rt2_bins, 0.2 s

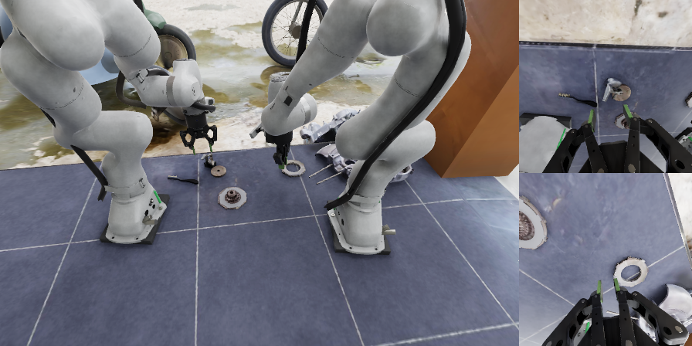R 191 -132 78, -5 -8 -100, 94 -34 -2, 28. L 222 190 106, -15 -6 -99, 34 -94 1, 62. Camera -610 -80 788, 72 4 -69, 5 -100 0

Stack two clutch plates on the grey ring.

0 152 100 124 133 122 68 174 145 131 127 132 110 81 74
